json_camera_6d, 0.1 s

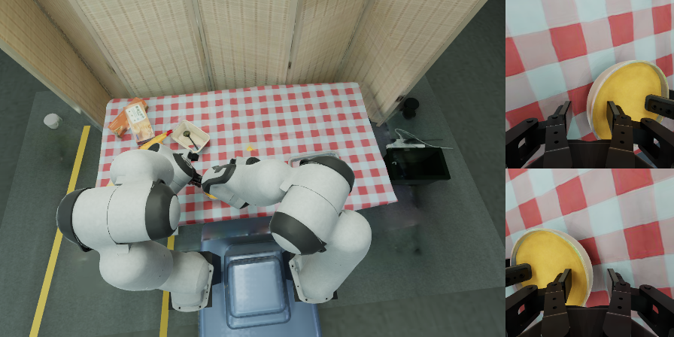R -110 88 1140, -36 29 89, 92 27 28, 40. L -224 71 1145, 37 40 84, 92 -2 -39, 40. Camera 1141, 0 -38 -93
{"right": {"position": [-0.110, 0.088, 1.140], "rotation": [0.154, -0.918, 0.366, 0.921, 0.268, 0.284], "gripper": 0.040}, "left": {"position": [-0.224, 0.071, 1.145], "rotation": [0.136, -0.916, 0.377, 0.920, -0.024, -0.390], "gripper": 0.040}}

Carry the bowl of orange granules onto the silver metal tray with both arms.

{"right": {"position": [-0.111, 0.087, 1.140], "rotation": [0.154, -0.918, 0.366, 0.919, 0.269, 0.288], "gripper": 0.040}, "left": {"position": [-0.223, 0.071, 1.145], "rotation": [0.152, -0.918, 0.367, 0.917, -0.008, -0.399], "gripper": 0.040}}
